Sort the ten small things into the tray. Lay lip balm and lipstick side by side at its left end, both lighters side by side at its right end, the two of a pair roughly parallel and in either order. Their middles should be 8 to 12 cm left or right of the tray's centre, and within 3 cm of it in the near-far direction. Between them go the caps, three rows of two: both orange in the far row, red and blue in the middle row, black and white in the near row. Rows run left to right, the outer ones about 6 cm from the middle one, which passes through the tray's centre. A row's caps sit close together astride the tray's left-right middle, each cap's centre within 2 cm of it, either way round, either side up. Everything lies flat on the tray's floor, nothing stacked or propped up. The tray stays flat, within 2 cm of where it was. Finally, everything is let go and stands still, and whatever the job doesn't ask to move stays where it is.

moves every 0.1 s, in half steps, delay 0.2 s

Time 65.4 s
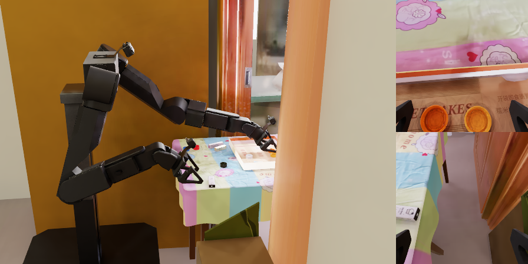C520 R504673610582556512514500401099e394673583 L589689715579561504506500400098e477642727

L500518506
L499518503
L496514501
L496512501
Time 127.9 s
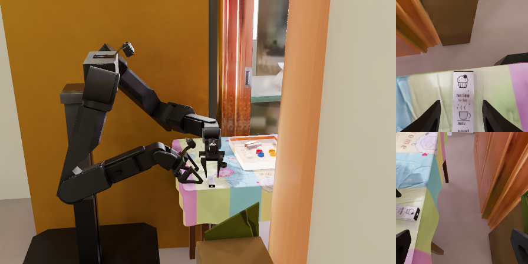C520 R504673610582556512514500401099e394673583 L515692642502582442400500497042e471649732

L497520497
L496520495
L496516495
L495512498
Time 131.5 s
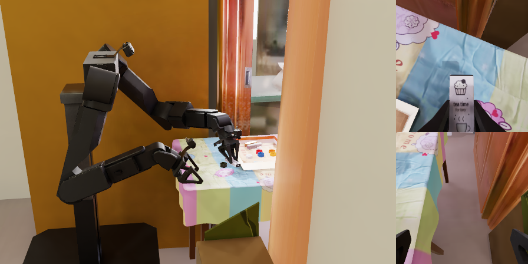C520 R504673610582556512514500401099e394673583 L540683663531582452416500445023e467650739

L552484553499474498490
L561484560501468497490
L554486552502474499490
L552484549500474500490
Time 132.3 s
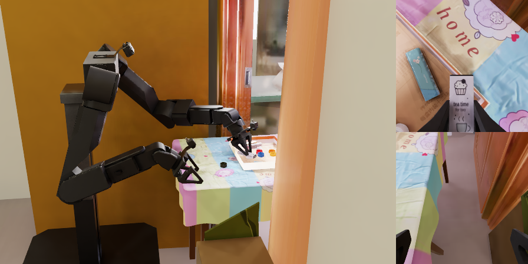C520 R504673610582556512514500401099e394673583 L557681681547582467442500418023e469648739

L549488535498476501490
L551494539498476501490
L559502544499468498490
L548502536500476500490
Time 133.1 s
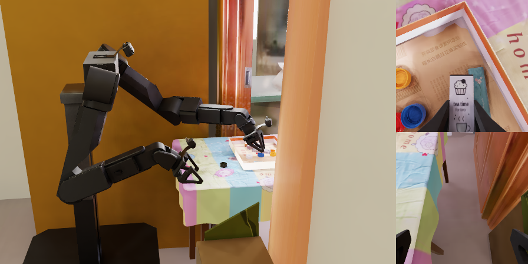C520 R504673610582556512514500401099e394673583 L574684693556581486475500403023e476642733

L522522507
L514510508
L511506502
L514504497
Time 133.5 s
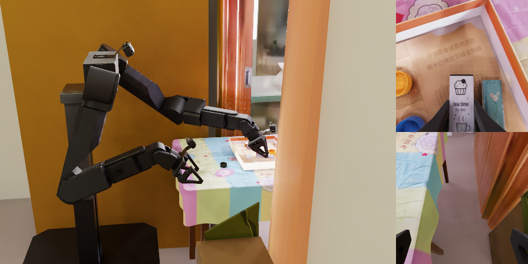C520 R504673610582556512514500401099e394673583 L577691694556582489480500402023e478640728

L514506497
L512504498
L513504500
L511500500
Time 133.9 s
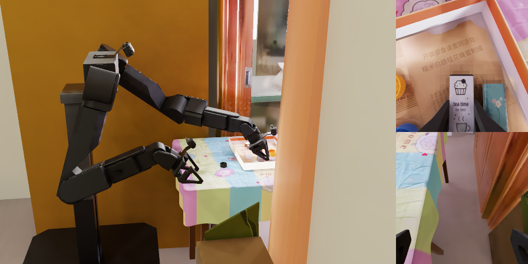C520 R504673610582556512514500401099e394673583 L578693693556582489480500402023e480639726

L507494495
L504494492
L504494492
L504494492
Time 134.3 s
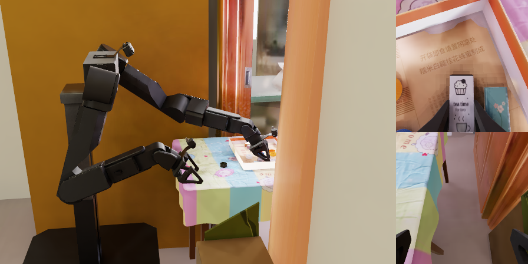C520 R504673610582556512514500401099e394673583 L579694693556582489480500402023e481637725

L504494499
L504496500
L504494500
L504496500
L504494499
L504494499
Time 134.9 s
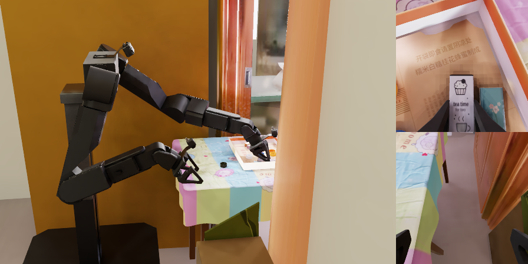C520 R504673610582556512514500401099e394673583 L579694692556582488480500402023e481637724

L504494500
L503494501
hold
hold
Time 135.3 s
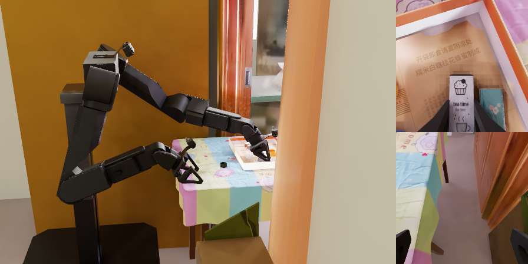C520 R504673610582556512514500401099e394673583 L579694692556582488480500402023e481637724

hold
L500500500500500500514
hold
hold
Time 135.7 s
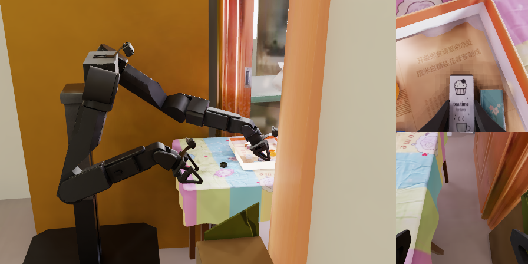C520 R504673610582556512514500401099e394673583 L579694692556582488480500402025e481637724

L500500500500500500492
L500500500500500500491
L500500500500500500494
hold
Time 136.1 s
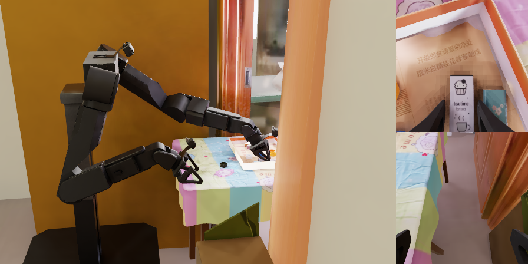C520 R504673610582556512514500401099e394673583 L579694692556582488480500402026e481637724

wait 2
L518486497499500485500
L536472493496500472500
L538466492494500468500
L535464491492500469500
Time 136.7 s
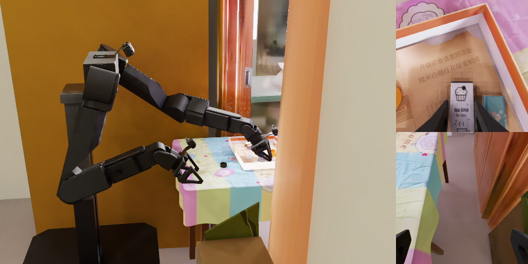C520 R504673610582556512514500401099e394673583 L583691691565575487480500402026e481637724

L489472489497500486500
L445484489501498504500
L437480481498502501500
L435486492501500502500
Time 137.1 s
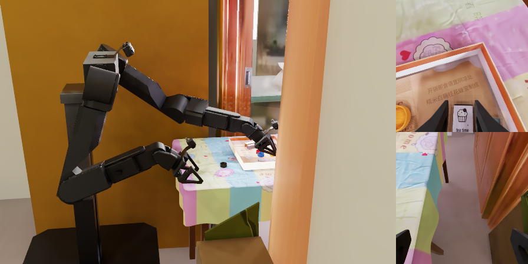C520 R504673610582556512514500401099e394673583 L583685689572569487482499402026e478641726

L434480495503500501500
L430480486500502500500
L424492486501502504500e457538529
L421496489501502504500e459532528
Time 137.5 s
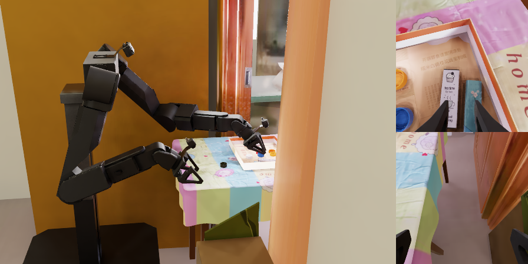C520 R504673610582556512514500401099e394673583 L570682688569571488484499401026e469651731

L426492490503502503500
L423496488501500504500
L421498483501502504500
L420502487502502506500
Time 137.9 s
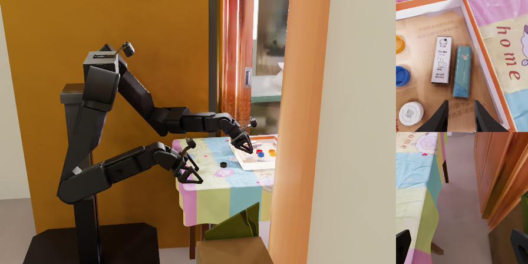C520 R504673610582556512514500401099e394673583 L556682687566575490487499401026e461658734

L421506489502500506500
L426506490502500506500
L431508487
L450506493503502501500
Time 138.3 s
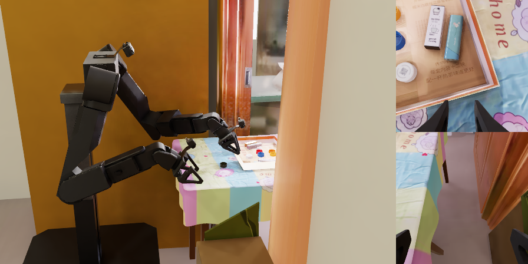C520 R504673610582556512514500401099e394673583 L542682684562578492488499401026e455663735

L459514498501500504500
L465518498501500504500
L468522499504500505500
L470520500
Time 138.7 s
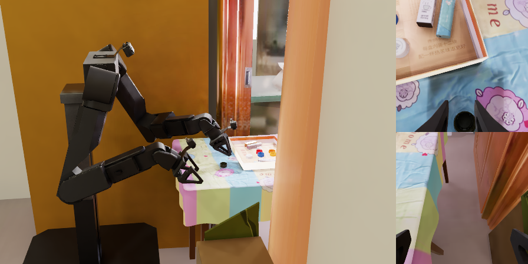C520 R504673610582556512514500401099e394673583 L534684683560579492489498401026e450666735

L477514500
L477514502501502502500
L479516501501500504500
L480516503
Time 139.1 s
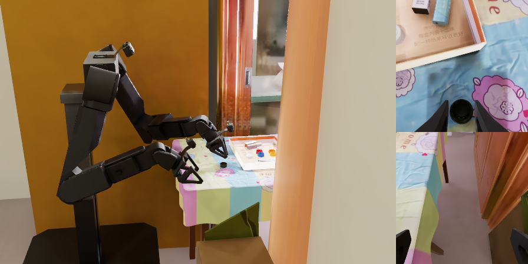C520 R504673610582556512514500401099e394673583 L531686682559580492489499401026e448667735

L479516501
L483512500
L486510503
L493504505
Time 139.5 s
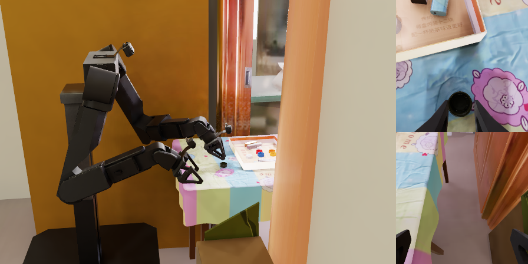C520 R504673610582556512514500401099e394673583 L528688682558581493489499401026e447668735

L493504505
L493506505
L493506505
L493506503
L494504502
hold
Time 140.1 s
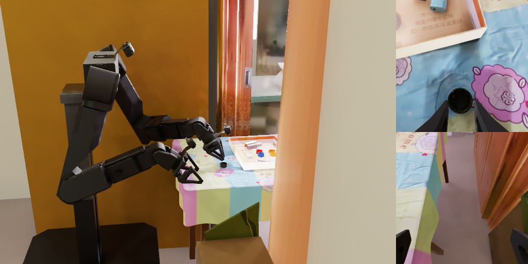C520 R504673610582556512514500401099e394673583 L528688682558581493489499401026e446668736

hold
hold
hold
L502510499501500502522
L506518500501500502522
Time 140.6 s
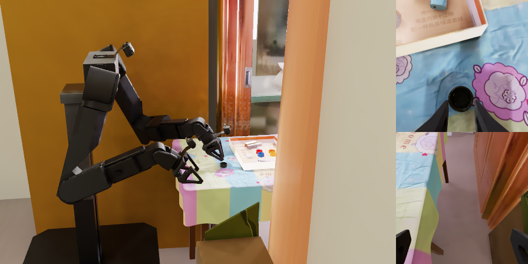C520 R504673610582556512514500401099e394673583 L528688682558581493489500401026e446668736

L508526499501500502514
L506530500
L504530499
L505526496
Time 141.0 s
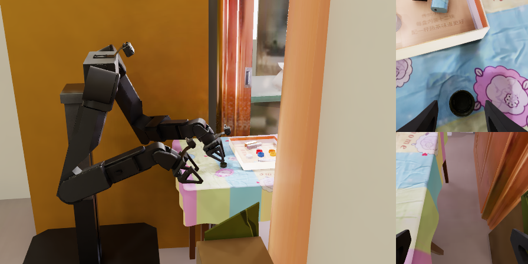C520 R504673610582556512514500401099e394673583 L529690683559580494489500401048e446668736

L506526498
L507526495
L504522494
L501514491
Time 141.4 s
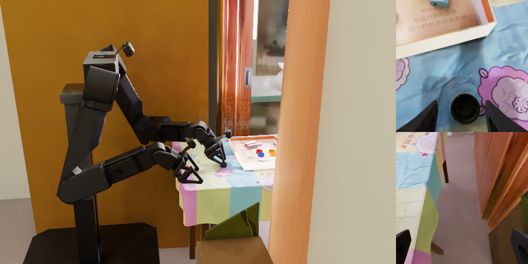C520 R504673610582556512514500401099e394673583 L530693683559581494489501401048e445669736

L500508489
L500506489
L500506489
L500506489
L502506493
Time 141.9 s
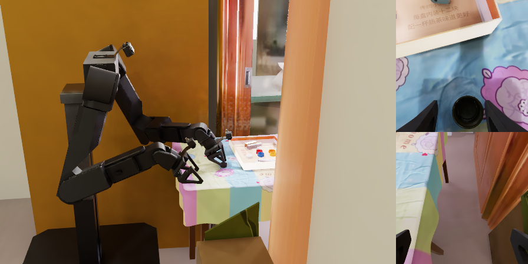C520 R504673610582556512514500401099e394673583 L530695683558581494489501401048e445669736

L501504497
hold
hold
hold
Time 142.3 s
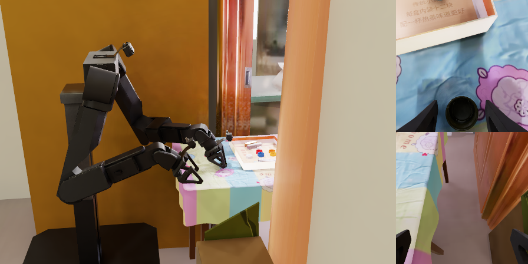C520 R504673610582556512514500401099e394673583 L530695682557582494489500401048e446669735

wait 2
L500500500500500500472
L500500500500500500472
L500500500500500500484
L500500500500500500493
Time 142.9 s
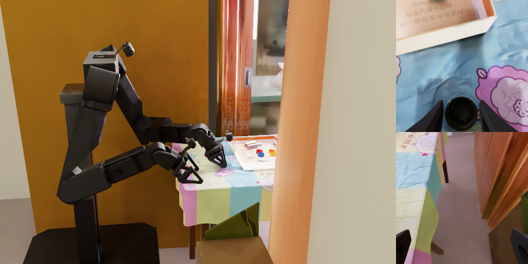C520 R504673610582556512514500401099e394673583 L530695682557582494489500401028e446669735

L501500502500500500493
L501500502500500500493
L494484502
L488470502
L505446524500496500490
L526424546500490500490
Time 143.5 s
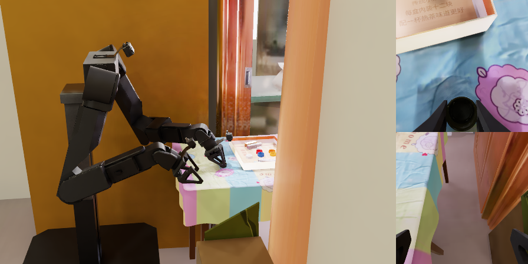C520 R504673610582556512514500401099e394673583 L529695682555583494489500401028e447668735

L551428568501486497490
L560440576502486495490
L544470565503490501490
L542488567503490503490
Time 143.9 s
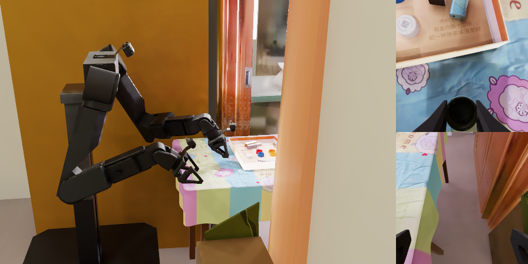C520 R504673610582556512514500401099e394673583 L535683690554584496496498400028e451665738

L547490574504488505490
L547488574503486503490e532462535
L551490573503486503490e532460533
L552496577508488504490
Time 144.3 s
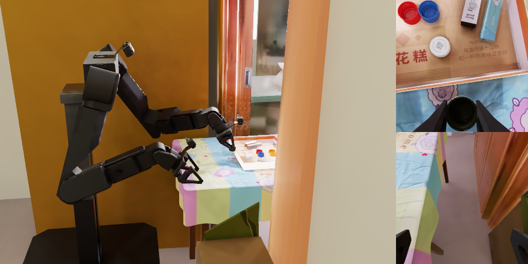C520 R504673610582556512514500401099e394673583 L542682700551586498503496400028e456660741

L547504568504488505490
L544516565504488505490
L540524560504488505490
L534526551504488505490
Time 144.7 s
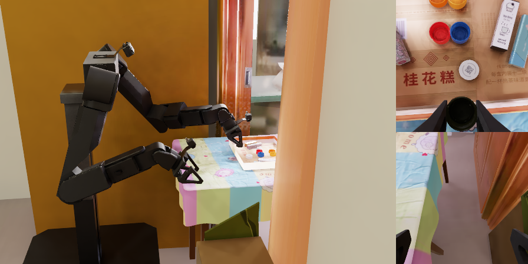C520 R504673610582556512514500401099e394673583 L551683710549587503509498400028e461655744

L525516538501492504490
L520514518
L518514508
L513512500
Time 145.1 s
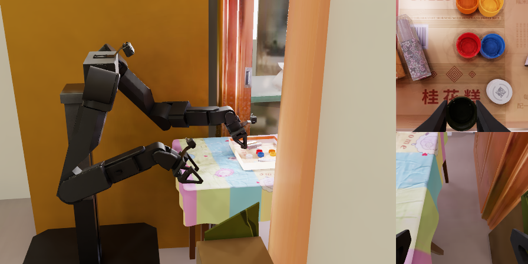C520 R504673610582556512514500401099e394673583 L556688718546588507515500401028e463653744

L511508500
L511504502
L512504504
L512504504
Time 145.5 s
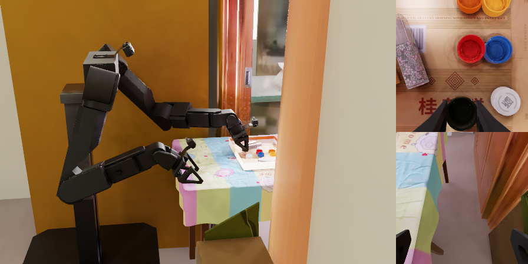C520 R504673610582556512514500401099e394673583 L557692718546589507515500401028e464653743

L513504501
L513502500
L509496501
L505496502
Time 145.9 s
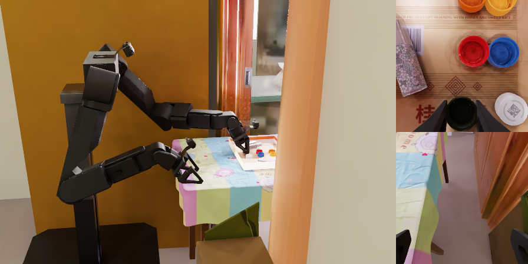C520 R504673610582556512514500401099e394673583 L558694718546589507515500401028e464652742

L505496502
L505496502
L503496501
L503496501
L503496501
L503496501
L503496501
L502496499
hold
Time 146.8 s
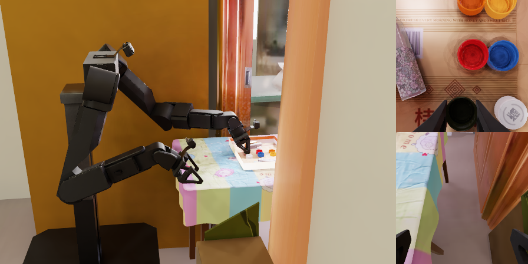C520 R504673610582556512514500401099e394673583 L559694718546588507515500401028e465652742

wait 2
L500466500501500497540
L500436500502500499540
L510438481502502493540
L516458468501502491540
L501504470501500497529
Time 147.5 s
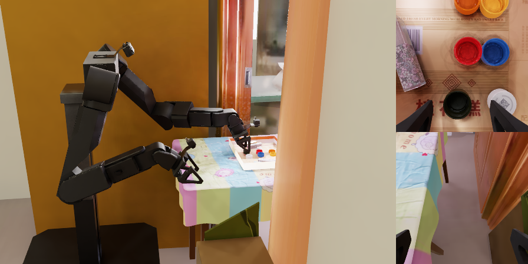C520 R504673610582556512514500401099e394673583 L559687716546589506515499401071e466651741

L496526467502502499514
L493528481
L489538500
L491538504
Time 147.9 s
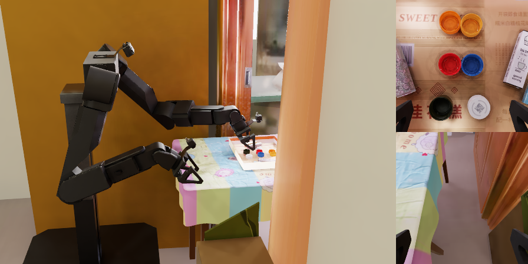C520 R504673610582556512514500401099e394673583 L561686711548587506515498401098e467650739

L490536502
L489534498
L490532497
L490530497
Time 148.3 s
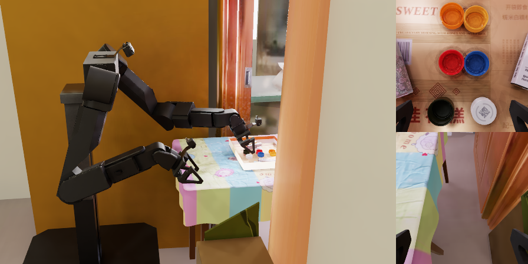C520 R504673610582556512514500401099e394673583 L561689712548587507516499401098e467651739

L490532497
L490528495
L488522496
L490516497
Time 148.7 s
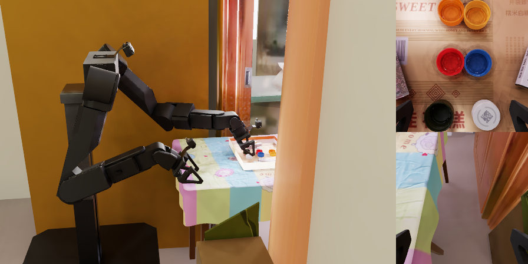C520 R504673610582556512514500401099e394673583 L561692712548587508516500401098e467651738

L492514496
L492514496
L492514496
L492512496
L495508498
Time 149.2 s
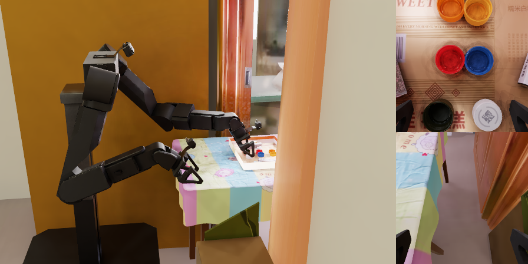C520 R504673610582556512514500401099e394673583 L560693712548588508516500401098e466652738

hold
hold
hold
L500500500500500500461
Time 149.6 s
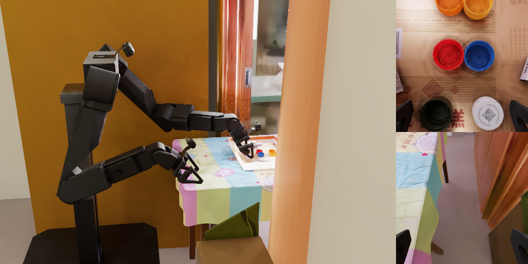C520 R504673610582556512514500401099e394673583 L559694712547588507516500401098e466652738

L500500500500500500461
L500500500500500500475
L500500500500500500495
hold
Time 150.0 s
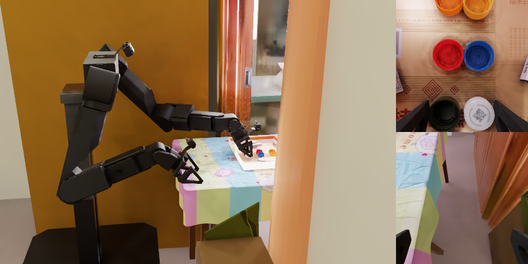C520 R504673610582556512514500401099e394673583 L559694712547588507516500401058e466652738

hold
hold
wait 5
L500500500500500500512
L500500500500500500512
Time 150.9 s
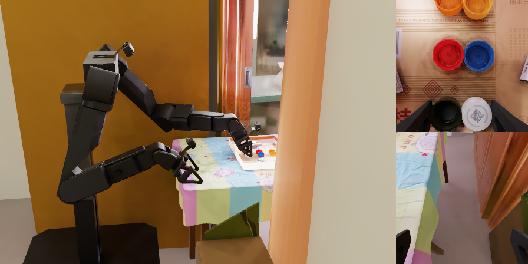C520 R504673610582556512514500401099e394673583 L559694712547588507516500401059e466652738

L500500500500500500507
hold
hold
hold
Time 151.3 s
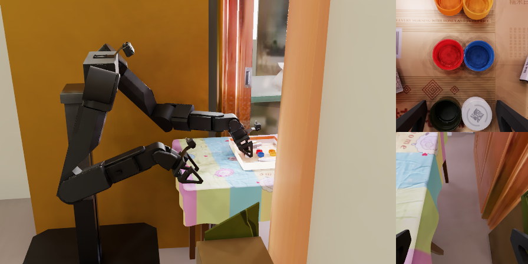C520 R504673610582556512514500401099e394673583 L559694712547588507516500401070e466652738

L514492503501500491500
L527484505504500482500
L530480506504500477500
L530476506504500477500
L491462499504498477500
L452446486503500475500
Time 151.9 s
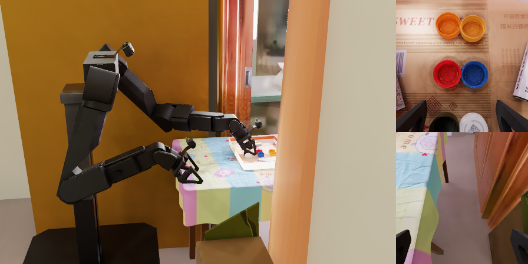C520 R504673610582556512514500401099e394673583 L565691712560579509515500401070e464654738

L430434468501504470500
L429428482505504468500
L430426477503504469500
L426430474503504469500
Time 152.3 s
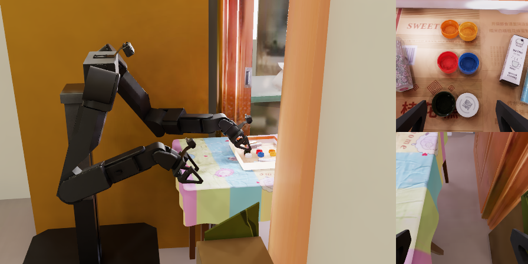C520 R504673610582556512514500401099e394673583 L555683709572569512517500401070e455661739

L429440475502504471500
L439450480504504477500
L451458489504502482500
L470468494501502487500e473514502
